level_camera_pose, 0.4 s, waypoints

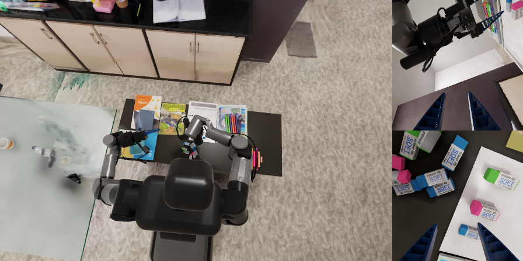R 31 1202 316, 8 100 -1, -26 3 97, 54. L -224 1047 329, 96 -1 28, -10 92 37, 29. Camera 1266, 1 95 30, 100 -1 0
R508800329508600499474503597054 L444762332596499528490592537029

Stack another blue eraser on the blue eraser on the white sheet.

R500800320500600500444500583054 L444762332596499528490592537030
